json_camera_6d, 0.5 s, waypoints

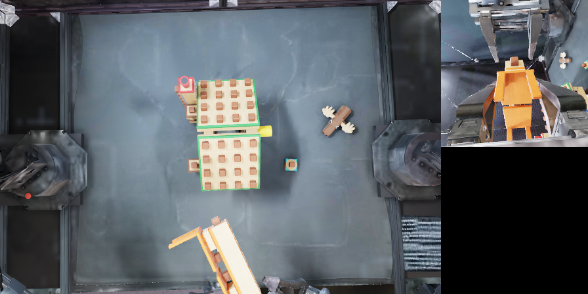R 80 228 514, -93 -37 5, 2 8 100, 57. L 9 243 513, 89 -45 4, -1 8 100, 51. Camera 856, -1 -7 -100
{"right": {"position": [0.080, 0.228, 0.514], "rotation": [0.372, -0.926, 0.070, 0.019, 0.083, 0.996], "gripper": 0.057}, "left": {"position": [0.009, 0.243, 0.513], "rotation": [0.448, 0.891, -0.072, -0.006, 0.083, 0.996], "gripper": 0.051}}

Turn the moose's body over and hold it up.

{"right": {"position": [0.068, 0.220, 0.513], "rotation": [0.420, -0.905, 0.076, 0.002, 0.084, 0.996], "gripper": 0.058}, "left": {"position": [0.009, 0.243, 0.512], "rotation": [0.449, 0.890, -0.074, 0.003, 0.081, 0.997], "gripper": 0.011}}
